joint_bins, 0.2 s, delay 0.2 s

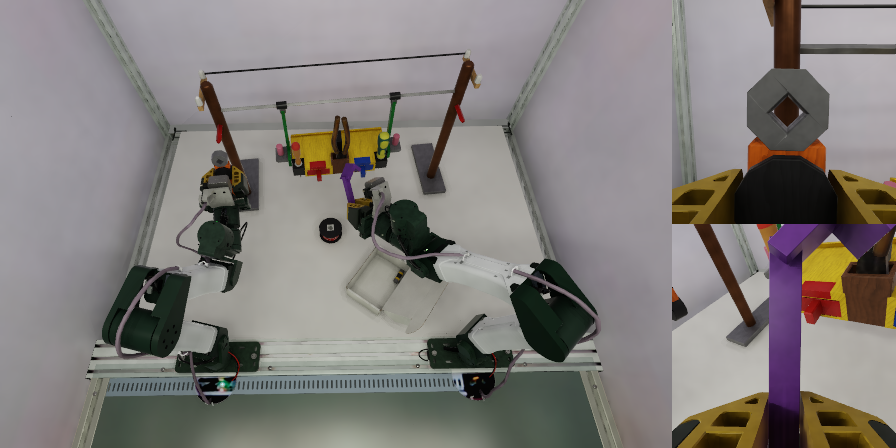R joints 41 77 36 25 -3 15, 313 -29 187, 70 66 -27, 61 -75 -26, 13. L joints -14 80 19 79 -19 6, 368 272 256, 95 10 29, 10 -99 1, 42. Camera -172 10 950, 50 0 -87, -1 -100 -1

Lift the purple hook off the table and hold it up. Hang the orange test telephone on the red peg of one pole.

128 128 129 126 129 127 0 128 129 128 129 127 128 0
